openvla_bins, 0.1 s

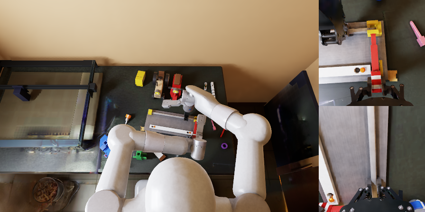R 157 69 1254, 1 44 90, 17 -88 44, 10. L 199 177 1187, 9 -6 99, 98 16 -8, 18. Camera 1191, 0 -42 -91

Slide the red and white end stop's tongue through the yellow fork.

128 128 128 128 128 128 0 129 124 130 128 128 128 0
